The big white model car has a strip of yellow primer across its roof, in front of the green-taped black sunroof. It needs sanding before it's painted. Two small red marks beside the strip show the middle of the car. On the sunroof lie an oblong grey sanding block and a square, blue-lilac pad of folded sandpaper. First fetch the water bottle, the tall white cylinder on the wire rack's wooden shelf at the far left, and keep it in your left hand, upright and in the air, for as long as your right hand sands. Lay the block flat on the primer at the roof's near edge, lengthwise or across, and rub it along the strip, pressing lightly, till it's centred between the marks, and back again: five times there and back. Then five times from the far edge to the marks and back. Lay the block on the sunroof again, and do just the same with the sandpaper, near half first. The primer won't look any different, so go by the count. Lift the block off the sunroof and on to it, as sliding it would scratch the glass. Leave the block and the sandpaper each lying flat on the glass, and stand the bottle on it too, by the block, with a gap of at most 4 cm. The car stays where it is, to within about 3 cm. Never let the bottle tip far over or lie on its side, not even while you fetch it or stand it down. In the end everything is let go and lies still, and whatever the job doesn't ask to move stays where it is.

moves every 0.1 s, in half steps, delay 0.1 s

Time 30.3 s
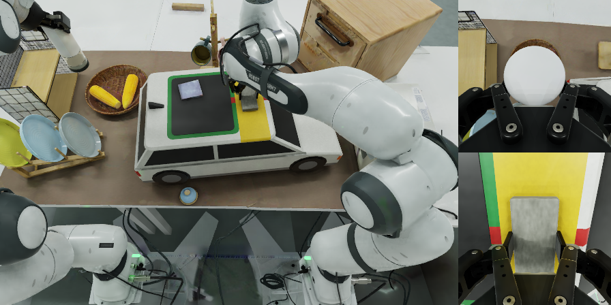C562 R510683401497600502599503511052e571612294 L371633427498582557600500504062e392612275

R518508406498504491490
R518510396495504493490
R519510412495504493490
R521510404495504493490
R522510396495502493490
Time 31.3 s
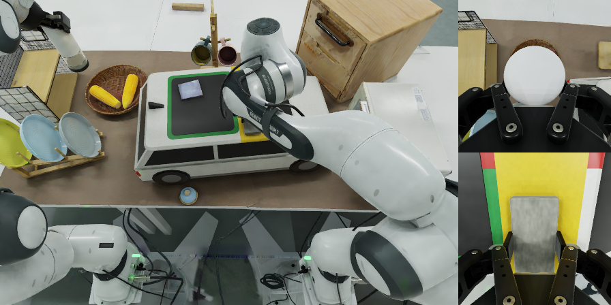C562 R512684378498600504600501509052e572611273 L371633427498582557600500504062e392612275

R516496503493500495490
R511498529493500495490
R507500546493500495490
R506502562493500495490
R504502574493500495490
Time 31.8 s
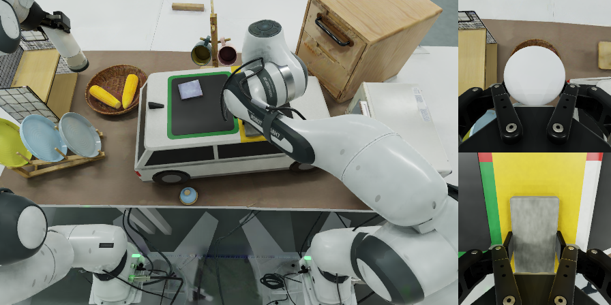C562 R513684380498600503600502509052e572611273 L371633427498582557600500504062e392612275

R505502580493500493490
R502504582495498493490
R502500584495498493490e495502599
R499498598497498493490
R497500597495500495490
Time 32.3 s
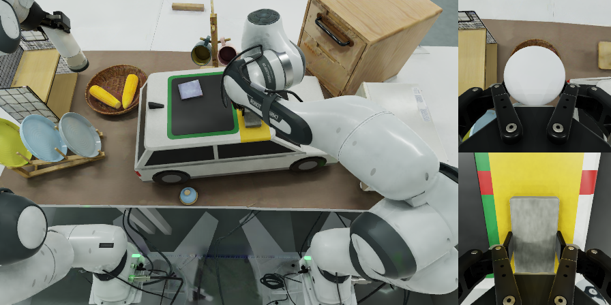C562 R512684390498600502600502509052e571611283 L371633427498582557600500504062e392612275

R497500591497500493490
R497496587497500493490
R499494577497502493490
R500498571495502493490
R503504529495504493490
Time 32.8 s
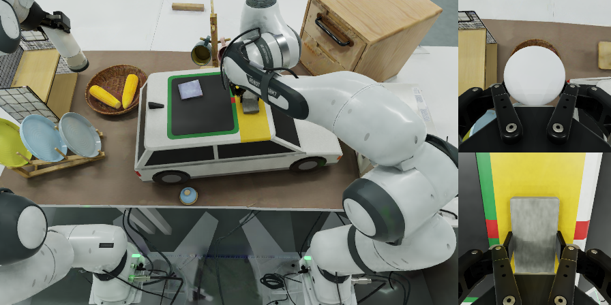C562 R511684403497600502599503511052e571612295 L371633427498582557600500504062e392612275

R504510489496504491490
R510510449498504491490
R511510421498504491490
R513512423498504491490
R516512405498504491490
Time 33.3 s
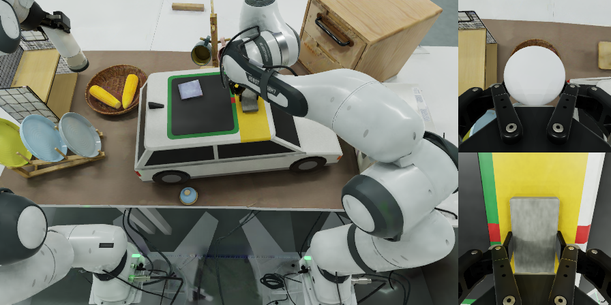C562 R511684398498600502599502511052e571612292 L371633427498582557600500504062e392612275

R518514398495504493490
R517518412495504493490
R519518412495504493490
R519522414495502493490
R518522416493502493490
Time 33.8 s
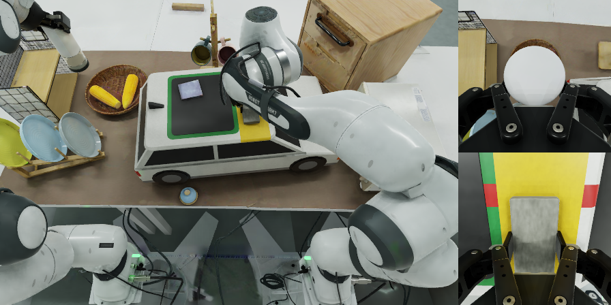C562 R512684389498600504600502510052e571611282 L371633427498582557600500504062e392612275

R517516422493502495490
R516516426491500494490
R515516432491500494490
R514518438491500494490
R513520441489500494490
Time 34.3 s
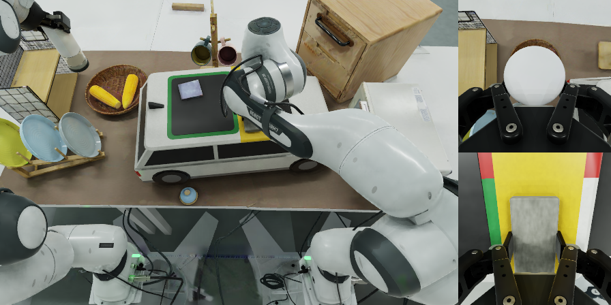C562 R512684381498600505600502509052e571611273 L371633427498582557600500504062e392612275

R513520443489500494490
R513520443489498494490
R513518441489498494490
R513518445487498493490
R512518449487498493490
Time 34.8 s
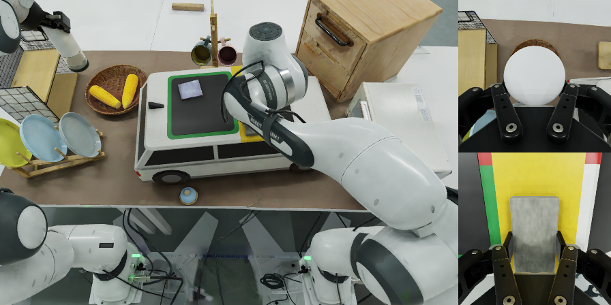C562 R513684379498600506600502509052e572612270 L371633427498582557600500504062e392612275

R511514455487498493490
R510512457487498493490
R500500500500500500490
hold
hold
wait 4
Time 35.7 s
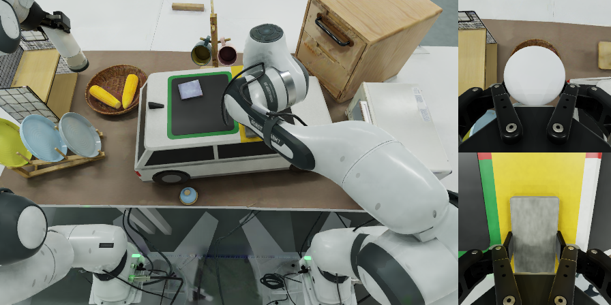C562 R513684378497600506600502509052e572612269 L371633427498582557600500504062e392612275

hold
hold
hold
R500498500500500498514
R500498500500500498510
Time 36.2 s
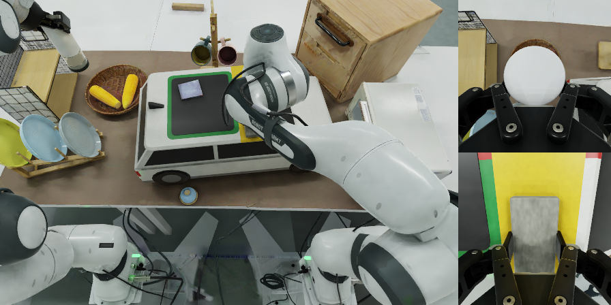C562 R513684378497600506600502509053e572612269 L371633427498582557600500504062e392612275

R500498500500500498510
R500498500500500498508
R502490498493500495500
R505484497487500491500
R503484496487500493500
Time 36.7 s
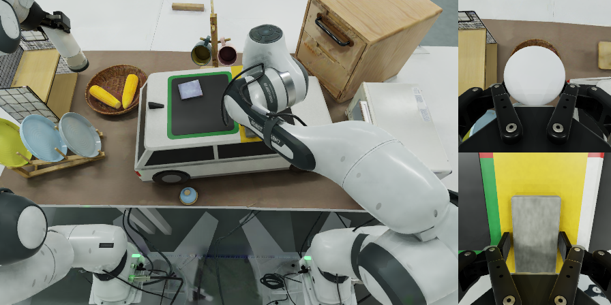C562 R513684378498600505600501510062e572612270 L371633427498582557600500504062e392612275

R500484498489500496500
R500486498491502496500
R503486496493502497500
R505486495494502497500
R505486495494502497500
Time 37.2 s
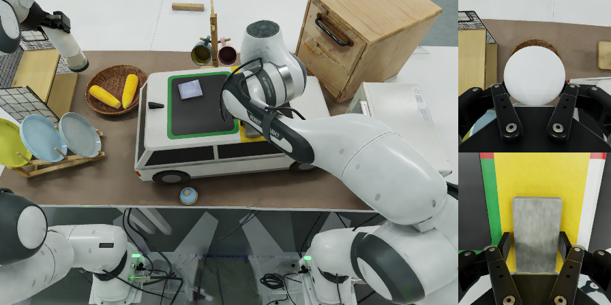C562 R512684378499600502599501510062e572612272 L371633427498582557600500504062e392612275

R505488497
R504492499
R504496503
hold
hold
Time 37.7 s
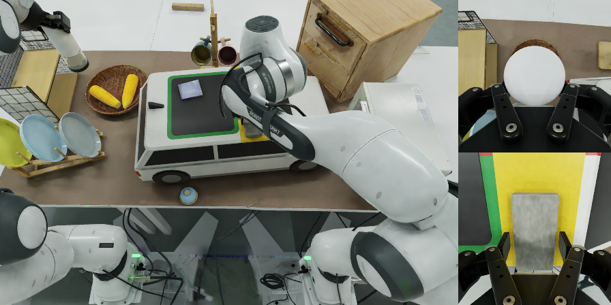C562 R513682378500600500600500509062e572611273 L371633427498582557600500504062e392612275

hold
hold
hold
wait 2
R498500498500500498460
R500504498500500498460
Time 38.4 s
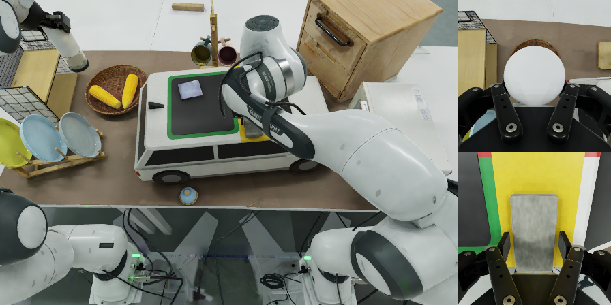C562 R513682378500600500600500510062e572611273 L371633427498582557600500504062e392612275

R500504498500500500460
R500502498500500500460
R500502498500500500460
R500502498500500500460
hold
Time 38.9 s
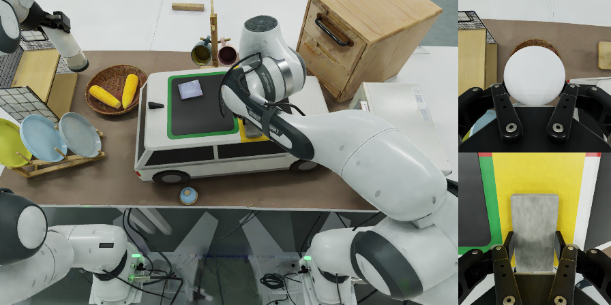C562 R513682378501600500600499510051e571611275 L371633427498582557600500504062e392612275

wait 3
R504528511
R507530526
R506530540
R505528556
R502524572
R500520584
R497520587
R493518586
R492518584
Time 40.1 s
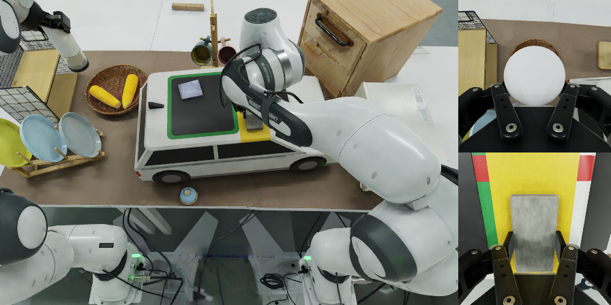C562 R514682386501600499600499509052e571611281 L371633427498582557600500504062e392612275

R490518582
R488516581
R486520583
R484518582
R484518580
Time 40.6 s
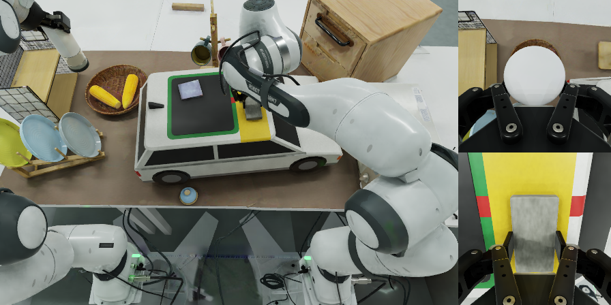C562 R513682397502600500600498510052e571612292 L371633427498582557600500504062e392612275

R485516577
R486516573
R488516532
R489518494
R494516456
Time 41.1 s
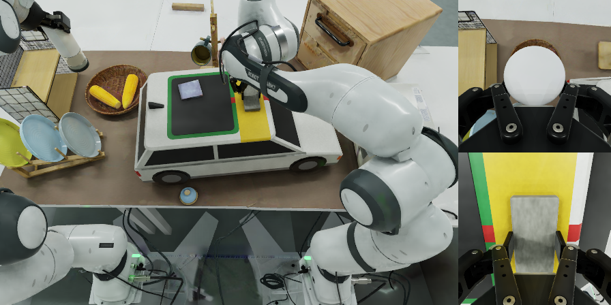C562 R513683403501600500600499510052e571612297 L371633427498582557600500504062e392612275

R496516426
R498516428
R503516413
R507518403
R507520422
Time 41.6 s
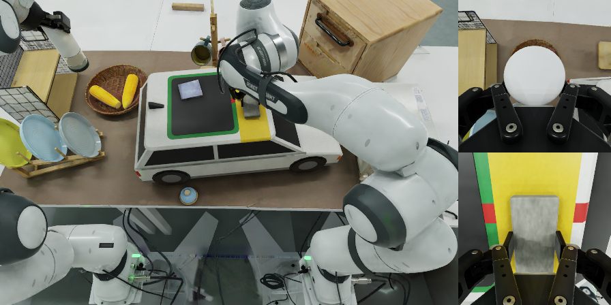C562 R512683393502600500600498510052e570611290 L371633427498582557600500504062e392612275

R509520412
R508522404
R507522420
R508522416
R509520414
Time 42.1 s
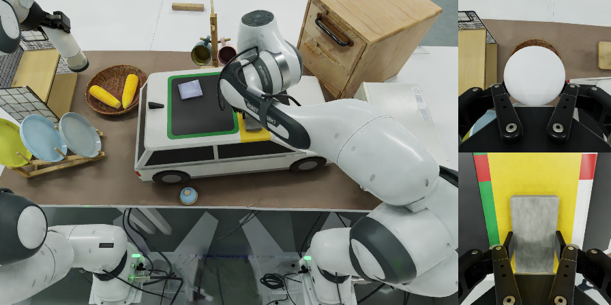C562 R513683381503600501600497508052e571611277 L371633427498582557600500504062e392612275

R509514445
R507510475
R504510509
R499514535497498506490
R498514553497498506490
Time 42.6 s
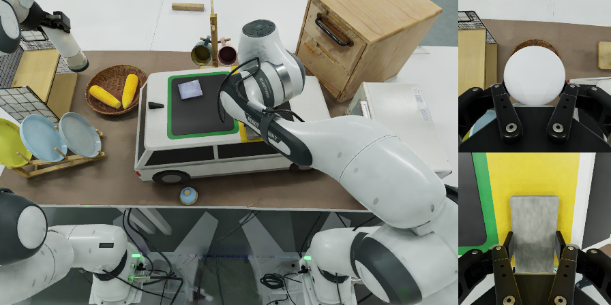C562 R514683377503600502600497508052e571612273 L371633427498582557600500504062e392612275

R495512568497498504490
R495510580
R491510586
R489508588
R487508587
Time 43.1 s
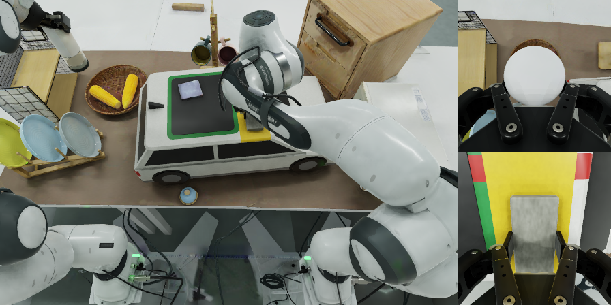C562 R514683386503600500600497508052e571611281 L371633427498582557600500504062e392612275

R485508587
R483512586
R484514584
R484514584
R483510588e499514589
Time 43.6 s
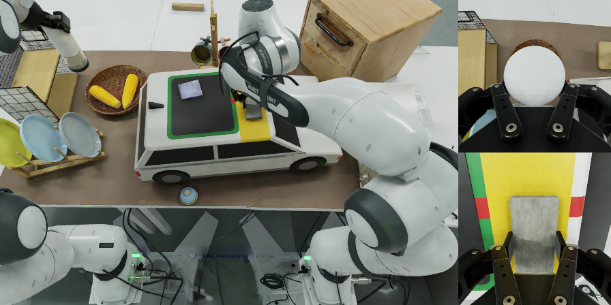C562 R514683395503600500600497509052e571611292 L371633427498582557600500504062e392612275

R479512598
R480518551
R483522503
R490520459
R493520429
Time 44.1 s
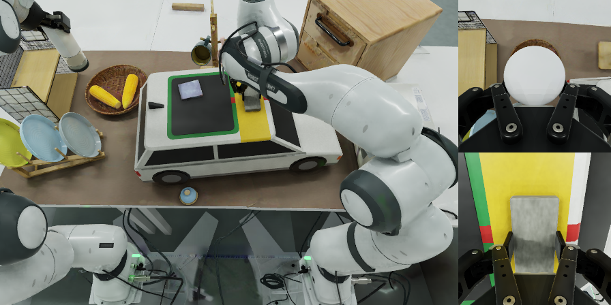C562 R513683402503600500600497509052e570612296 L371633427498582557600500504062e392612275

R493520429
R499520412
R502520405
R503520419
R505520420
